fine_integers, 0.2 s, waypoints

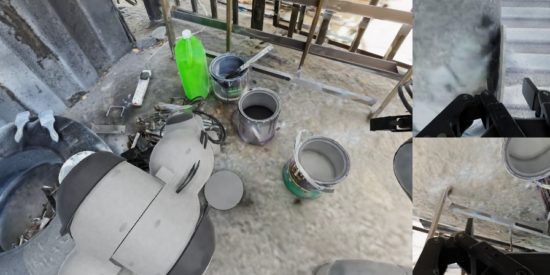R 350 -364 400, 48 0 -88, 0 100 0, 88. L 299 405 234, -27 96 -4, -2 3 100, 40. Camera 5 -1 935, 50 14 -86, 8 -99 -12
34994,-36352,40038,-50,26378,-3,8760,29857,40461,23425,2963,-21187,-20445,3983

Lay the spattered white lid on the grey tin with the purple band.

34995,-36353,40039,-50,26378,-3,8760,30355,40553,23535,2908,-20819,-20700,4043
